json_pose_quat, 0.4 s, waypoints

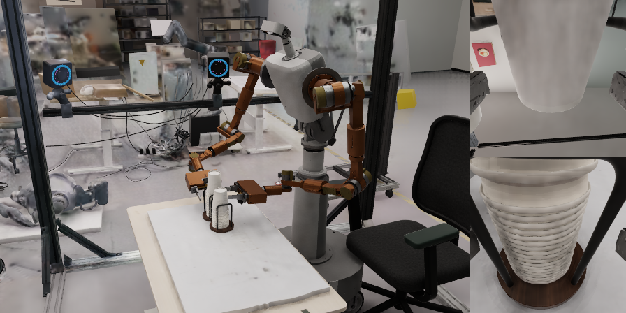R 354 -41 104, 0 93 -37, 100 0 0, 84. L 317 104 179, 100 0 10, 0 100 -1, 76. Camera 874 1743 976, -32 -88 -34, -94 34 0
{"right": {"position": [0.354, -0.041, 0.104], "rotation": [0.397, -0.585, -0.586, -0.396], "gripper": 0.084}, "left": {"position": [0.317, 0.104, 0.179], "rotation": [0.741, -0.003, 0.671, -0.002], "gripper": 0.076}}

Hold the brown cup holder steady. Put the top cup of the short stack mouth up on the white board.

{"right": {"position": [0.354, -0.034, 0.102], "gripper": 0.079}, "left": {"position": [0.342, 0.103, 0.178], "rotation": [0.753, -0.003, 0.658, -0.002], "gripper": 0.072}}
